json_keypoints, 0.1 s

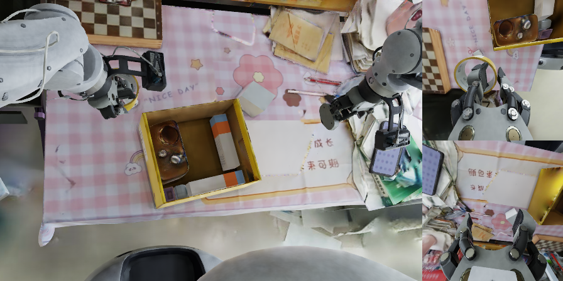R 391 -331 201, -17 -3 -98, -17 99 0, 93. L 431 157 163, 3 -42 -91, -100 -5 0, 18. Camera 155 192 870, 26 -29 -92, -9 -96 27
{"right": {"points": [411.4, -327.2, 318.8, 400.6, -386.9, 200.8, 381.3, -275.3, 200.4]}, "left": {"points": [427.8, 206.7, 272.4, 411.6, 155.7, 163.3, 450.0, 157.6, 163.5]}}

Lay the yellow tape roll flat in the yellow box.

{"right": {"points": [411.3, -327.1, 318.5, 400.6, -387.3, 200.5, 380.9, -274.8, 200.1]}, "left": {"points": [407.3, 142.2, 275.5, 400.7, 91.2, 166.6, 420.6, 92.8, 166.5]}}
